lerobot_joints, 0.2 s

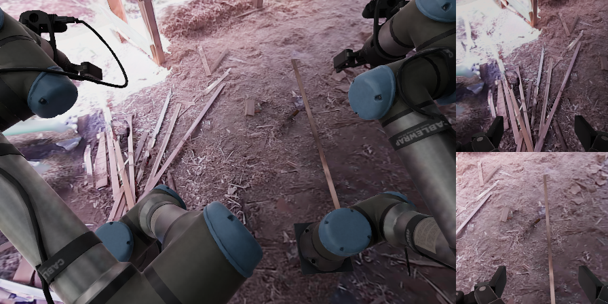R joints -72 -55 -112 -78 82 16, 377 -360 600, 48 -1 -88, 0 -100 0, 88. L joints -46 -53 -110 -85 72 41, 372 358 611, 50 0 -87, -1 -100 -1, 88. Camera -156 0 1114, 50 -1 -87, -6 -100 -2
{"right_j1.pos": -72.1, "right_j2.pos": -54.6, "right_j3.pos": -111.6, "right_j4.pos": -77.7, "right_j5.pos": 82.5, "right_j6.pos": 16.2, "right_grip.pos": 100, "left_j1.pos": -46.4, "left_j2.pos": -52.8, "left_j3.pos": -110.1, "left_j4.pos": -85.1, "left_j5.pos": 71.7, "left_j6.pos": 40.8, "left_grip.pos": 100}

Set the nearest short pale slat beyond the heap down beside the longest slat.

{"right_j1.pos": -72.1, "right_j2.pos": -54.6, "right_j3.pos": -111.6, "right_j4.pos": -77.7, "right_j5.pos": 82.5, "right_j6.pos": 16.2, "right_grip.pos": 100, "left_j1.pos": -46.7, "left_j2.pos": -53.9, "left_j3.pos": -108.7, "left_j4.pos": -86.7, "left_j5.pos": 72.1, "left_j6.pos": 42.9, "left_grip.pos": 54}
